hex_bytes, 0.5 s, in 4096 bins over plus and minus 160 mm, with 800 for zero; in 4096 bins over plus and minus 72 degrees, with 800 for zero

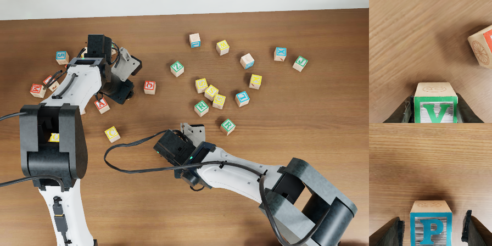R 20 888 231, 0 95 32, 100 -2 5, 50. L -182 891 442, 19 95 26, 83 -1 -56, 30. Camera 912, -1 93 36, 100 1 0

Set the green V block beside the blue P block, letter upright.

89880067084984981A7B589480464F82683D80CD5B
